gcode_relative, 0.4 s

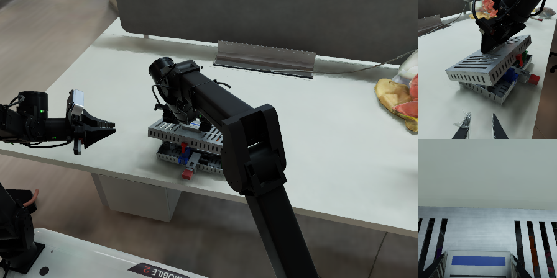R 417 55 87, 49 -2 -87, -4 -100 1, 54. L 319 246 106, 52 -84 -17, -85 -53 1, 18. Camera -213 -181 690, 68 21 -70, 30 -95 0

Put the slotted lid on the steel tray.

T1 G91 G1 X-0.9 Y-1.7 Z-4.3 A-0.4 B0.1 C0.0 S13.1
T2 G91 G1 X0.0 Y0.0 Z0.0 A0.0 B0.0 C0.0 S18.9
